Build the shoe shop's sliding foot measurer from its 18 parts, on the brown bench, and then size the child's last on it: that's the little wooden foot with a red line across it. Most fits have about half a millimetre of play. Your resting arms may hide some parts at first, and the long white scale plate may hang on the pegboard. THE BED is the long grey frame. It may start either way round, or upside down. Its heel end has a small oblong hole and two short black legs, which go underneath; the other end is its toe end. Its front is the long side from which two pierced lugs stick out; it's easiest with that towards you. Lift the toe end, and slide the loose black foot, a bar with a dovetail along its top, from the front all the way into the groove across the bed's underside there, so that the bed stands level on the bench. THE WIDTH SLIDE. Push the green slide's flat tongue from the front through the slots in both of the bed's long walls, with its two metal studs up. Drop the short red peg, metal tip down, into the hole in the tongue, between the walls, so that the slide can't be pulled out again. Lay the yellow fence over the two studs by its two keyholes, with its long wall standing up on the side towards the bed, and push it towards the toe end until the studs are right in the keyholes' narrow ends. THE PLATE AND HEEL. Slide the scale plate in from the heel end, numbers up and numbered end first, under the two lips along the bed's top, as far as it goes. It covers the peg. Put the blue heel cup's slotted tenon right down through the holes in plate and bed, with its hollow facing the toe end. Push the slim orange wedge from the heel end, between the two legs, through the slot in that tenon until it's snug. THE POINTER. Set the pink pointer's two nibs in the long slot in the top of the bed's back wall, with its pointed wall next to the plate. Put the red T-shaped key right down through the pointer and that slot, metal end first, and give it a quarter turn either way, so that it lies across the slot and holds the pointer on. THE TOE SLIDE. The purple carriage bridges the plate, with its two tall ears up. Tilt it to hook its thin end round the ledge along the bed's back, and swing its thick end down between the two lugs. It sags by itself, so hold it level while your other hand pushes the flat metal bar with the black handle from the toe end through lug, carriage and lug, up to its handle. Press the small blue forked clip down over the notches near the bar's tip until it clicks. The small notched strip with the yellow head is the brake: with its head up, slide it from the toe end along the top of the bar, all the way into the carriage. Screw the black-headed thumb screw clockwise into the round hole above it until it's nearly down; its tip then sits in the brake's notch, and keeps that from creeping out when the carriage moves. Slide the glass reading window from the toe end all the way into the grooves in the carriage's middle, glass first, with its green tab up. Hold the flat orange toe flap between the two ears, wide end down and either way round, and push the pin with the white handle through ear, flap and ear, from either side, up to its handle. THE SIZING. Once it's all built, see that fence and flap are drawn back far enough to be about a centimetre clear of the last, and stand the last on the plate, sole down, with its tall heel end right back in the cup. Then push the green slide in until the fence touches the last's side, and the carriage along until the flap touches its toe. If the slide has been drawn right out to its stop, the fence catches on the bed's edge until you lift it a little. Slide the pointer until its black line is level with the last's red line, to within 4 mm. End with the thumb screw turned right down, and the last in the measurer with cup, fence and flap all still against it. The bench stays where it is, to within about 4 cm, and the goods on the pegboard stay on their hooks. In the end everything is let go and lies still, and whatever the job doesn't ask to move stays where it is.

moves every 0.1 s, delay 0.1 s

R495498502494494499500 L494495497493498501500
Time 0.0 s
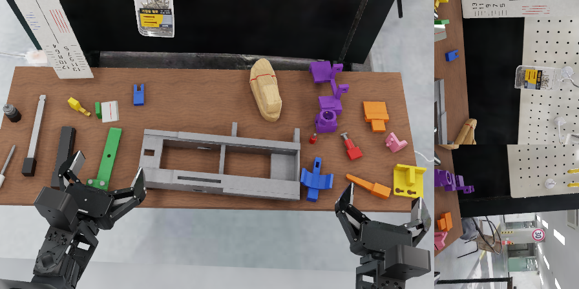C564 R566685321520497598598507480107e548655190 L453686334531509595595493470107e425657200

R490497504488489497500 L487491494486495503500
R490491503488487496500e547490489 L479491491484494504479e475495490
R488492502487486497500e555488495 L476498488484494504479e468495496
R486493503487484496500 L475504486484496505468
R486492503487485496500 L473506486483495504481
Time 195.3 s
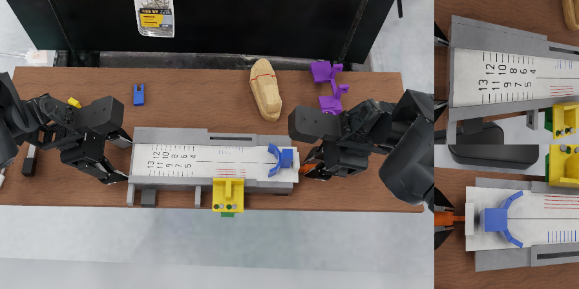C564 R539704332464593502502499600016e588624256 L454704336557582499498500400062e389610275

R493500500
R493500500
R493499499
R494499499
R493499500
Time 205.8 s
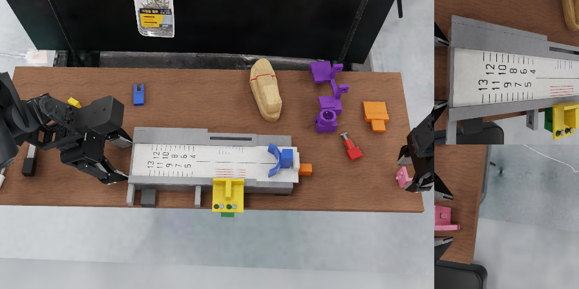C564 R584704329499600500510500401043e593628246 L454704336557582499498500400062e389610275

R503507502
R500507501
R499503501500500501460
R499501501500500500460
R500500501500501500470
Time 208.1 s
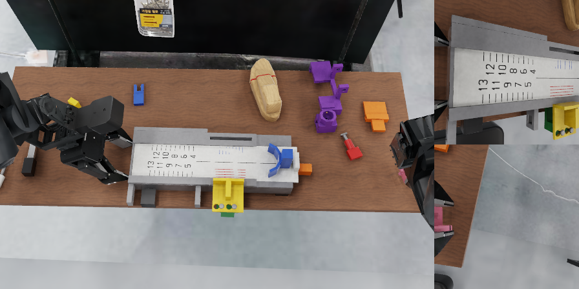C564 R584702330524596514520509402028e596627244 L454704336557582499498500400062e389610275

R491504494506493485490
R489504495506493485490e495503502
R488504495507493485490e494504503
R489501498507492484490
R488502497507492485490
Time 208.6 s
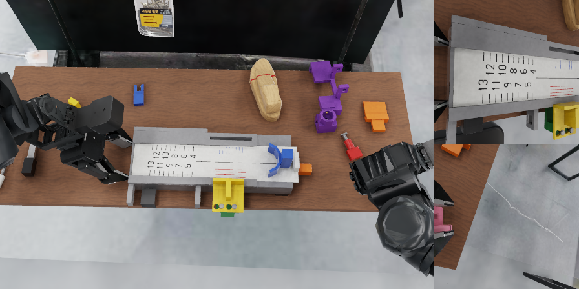C564 R581702329548582530535513407028e594629244 L454704336557582499498500400062e389610275

R488502497507493485490
R490504495507494485490
R489505495507493485490
R490506495506493484490
R490505495506494484490
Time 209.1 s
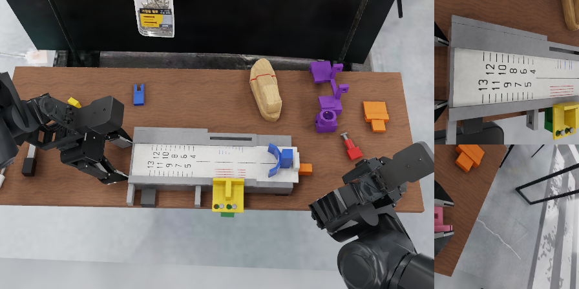C564 R577701329565560548551513415028e588634245 L454704336557582499498500400062e389610275

R490505495506494485490
R491505496507493485490
R492505496507494484490
R492506495506494484490e480518490
R492506496507493484490e479519487
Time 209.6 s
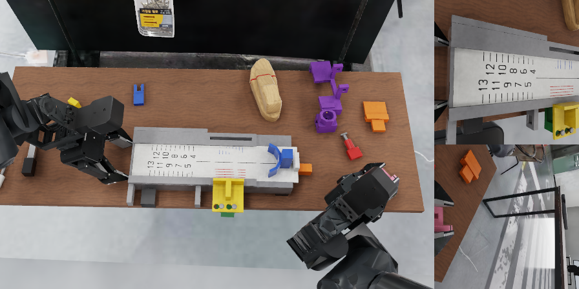C564 R573700329572531562564507423028e580640245 L454704336557582499498500400062e389610275

R496509493506495485490
R497510495503497491490
R497510497501499497490
R498509498e488510489
R498508498e491510487
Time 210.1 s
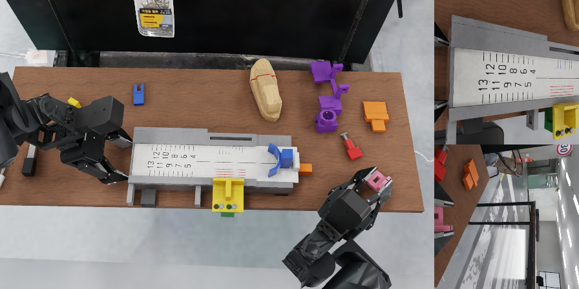C564 R571703329571513569570501428028e572646242 L454704336557582499498500400062e389610275

R501508495
R500504497
R499501498
R500501498
R500502498
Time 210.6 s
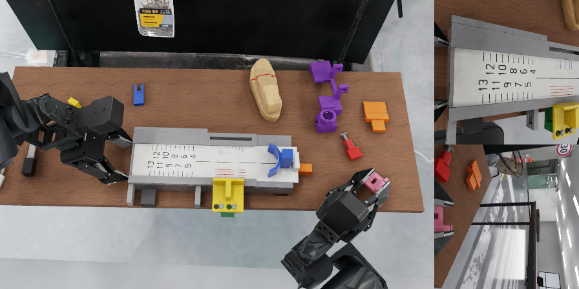C564 R570704328571514569569501428028e570648239 L454704336557582499498500400062e389610275

R500502499
hold
hold
hold
hold
R500501499500500499526
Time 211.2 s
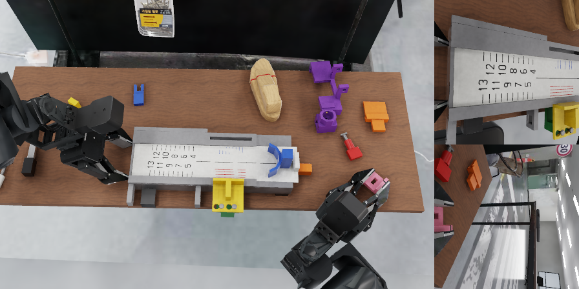C564 R570705328571514569569501428028e569648239 L454704336557582499498500400062e389610275

R500500499500500499526
R500500499500500500523
R500500499500500500507
hold
hold
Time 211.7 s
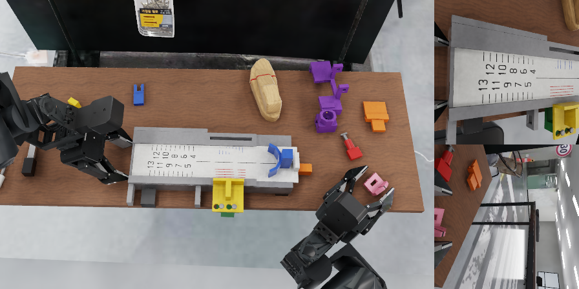C564 R570705328571513569569501428054e570648239 L454704336557582499498500400062e389610275

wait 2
R498485497
R496469495499499500500
R498473500495491500500
R502485501492485500500e541484482
R505492499490484499500e539484479
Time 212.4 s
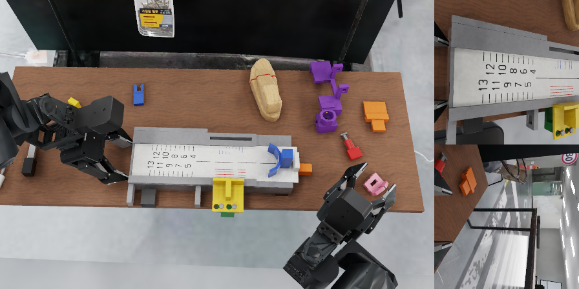C564 R568697327565518574575497434054e581643237 L454704336557582499498500400062e389610275

R506496495489485500500
R506496497489485500500
R506495498490484499500
R506493500490484499500
R507494499490484499500
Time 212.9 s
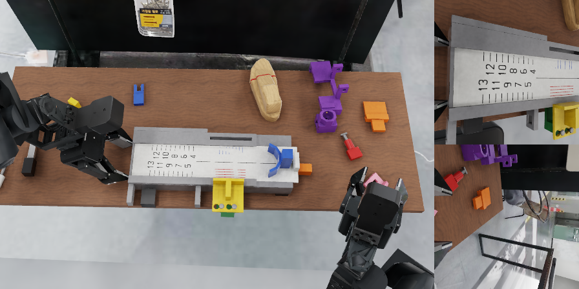C564 R569696325541534585591487461054e598631230 L454704336557582499498500400062e389610275

R506493500491484499500
R507495499490484499500
R507494500490484499500
R508493501490484499500
R507494501490484499500
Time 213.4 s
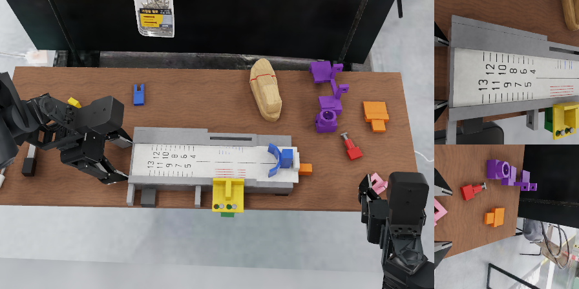C564 R570695324514552584598483494054e610616227 L454704336557582499498500400062e389610275

R508494501491485499500
R507494501491485499500
R507494501491484499500
R507493503491484499500
R508494504491485499500
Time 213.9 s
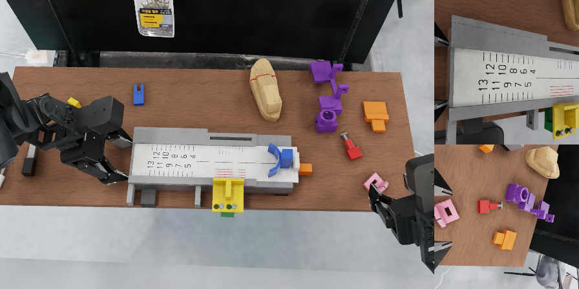C564 R571695322489568573595486528054e615605225 L454704336557582499498500400062e389610275

R507494505491485499500
R507495505491485499500
R506496506491485499500
R504498506491485499500
R500500507494488500500
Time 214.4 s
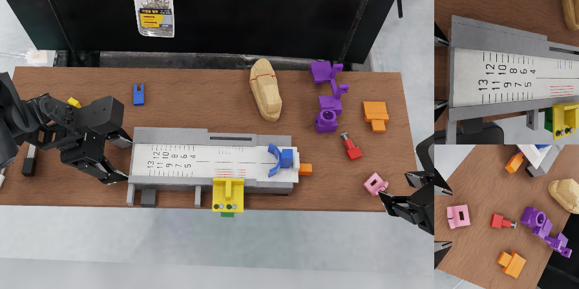C564 R574695320470581551582494557054e615601228 L454704336557582499498500400062e389610275

R499502508496492500500
R498506504495493500500
R498505505496493500500e494510509
R499502504498496500500e496508504
R498501501
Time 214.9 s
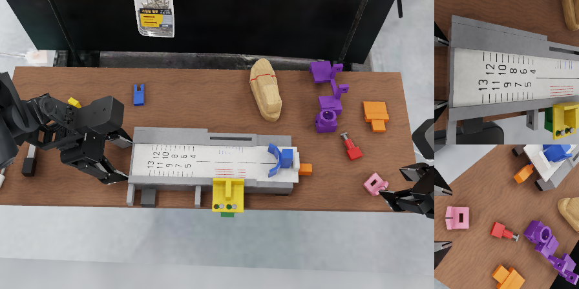C564 R574697322463584539572499570054e613604233 L454704336557582499498500400062e389610275

hold
hold
hold
R496509504
R493518507
R494514504
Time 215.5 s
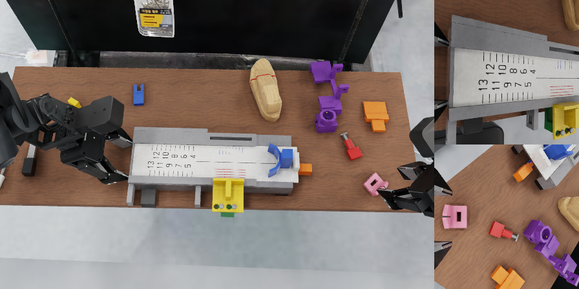C564 R573699324463584539572500570054e612606234 L454704336557582499498500400062e389610275

R495513503
R496514505500501499500
R495512502
R496510501
R498510502
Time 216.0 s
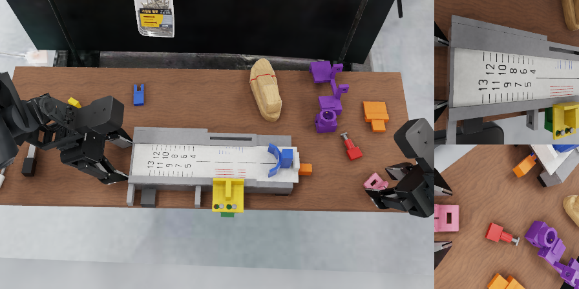C564 R570705326463585539572499569054e609610237 L454704336557582499498500400062e389610275

R498508501
R499504500500500500460
R500502500500500500460
R500501500500500500460
R500501499500500500468
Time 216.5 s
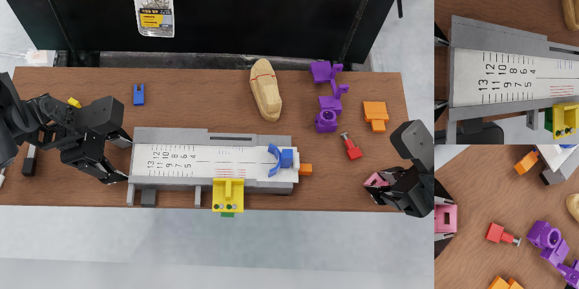C564 R570707326463585539572500569033e609611238 L454704336557582499498500400062e389610275

R500501499500500500468
R500501499499500500468
R500494499
R501486499
R501487502
R501493504
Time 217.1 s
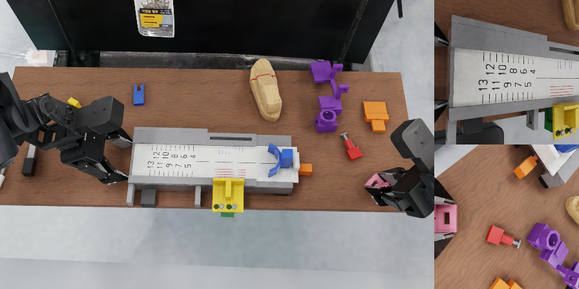C564 R570705326463585538572500569033e609610238 L454704336557582499498500400062e389610275

R500498501
R500498501
R500498501
R500498501
R500498501
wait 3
